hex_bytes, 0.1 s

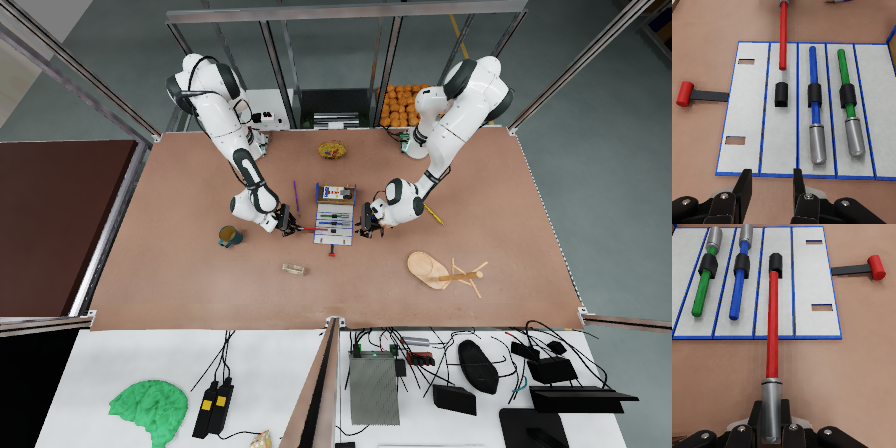R -227 1007 335, 62 78 -3, -5 0 -100, 17. L 88 950 314, -57 82 4, 6 -1 100, 34. Camera 1039, -2 94 33, 100 2 0

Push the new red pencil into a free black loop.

80B7F88137F37ED80FFFF8008008008008008009D0
